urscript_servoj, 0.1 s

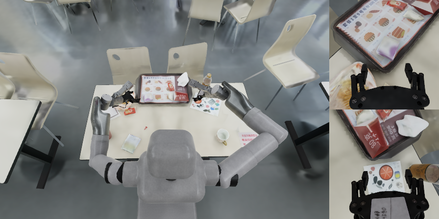R joints 98 55 -106 -94 55 37 24, 550 -184 177, 49 34 -80, 84 -44 32, 69. L joints -23 34 6 -92 1 44 -62, 542 236 142, 58 -53 -61, -70 -71 -5, 70. Camera -111 24 1198, 46 1 -89, 2 -100 1
servoj([1.7176, 0.9606, -1.8557, -1.6398, 0.9518, 0.6522, 0.4259]) # right
rq_move(3) # right
servoj([-0.3979, 0.5870, 0.0963, -1.6059, 0.0220, 0.7738, -1.0763]) # left
rq_move(0) # left

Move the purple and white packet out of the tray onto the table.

servoj([1.7195, 0.9619, -1.8568, -1.6422, 0.9495, 0.6507, 0.4339]) # right
rq_move(2) # right
servoj([-0.5855, 0.6112, 0.3101, -1.4100, 0.0100, 0.7072, -1.1297]) # left
